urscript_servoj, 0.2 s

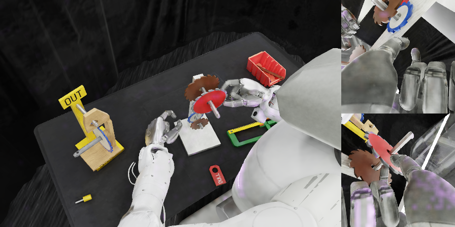R joints 3 -46 55 118 -78 -21 9, 375 -42 269, 17 98 -6, -98 17 -7, 14, tips -41 -83 195, -40 -102 194, -24 -78 98, -3 -82 92, 18 -87 80. L joints 57 -46 -7 80 -51 -26 26, 485 57 112, 13 -93 -35, 99 11 6, 14, tips -42 81 194, -41 101 193, -25 75 101, -5 78 96, 15 81 86. Camera 65 416 960, 44 -35 -83, -61 -80 1
servoj([0.0584, -0.8026, 0.9536, 2.0566, -1.3546, -0.3588, 0.1639]) # right
rq_move(217) # right
set_thumb([-0.041, -0.083, 0.195]) # right
set_index([-0.040, -0.102, 0.194]) # right
set_middle([-0.024, -0.078, 0.098]) # right
set_ring([-0.003, -0.082, 0.092]) # right
set_little([0.018, -0.087, 0.080]) # right
servoj([0.9938, -0.7985, -0.1164, 1.3924, -0.8943, -0.4546, 0.4562]) # left
rq_move(217) # left
set_thumb([-0.042, 0.081, 0.194]) # left
set_index([-0.041, 0.101, 0.193]) # left
set_middle([-0.025, 0.075, 0.101]) # left
set_ring([-0.005, 0.078, 0.096]) # left
set_little([0.015, 0.081, 0.086]) # left

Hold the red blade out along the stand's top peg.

servoj([0.0639, -0.7913, 0.9452, 2.0572, -1.3672, -0.3695, 0.1496]) # right
rq_move(255) # right
set_thumb([-0.038, -0.089, 0.192]) # right
set_index([-0.038, -0.097, 0.191]) # right
rq_move(212) # left
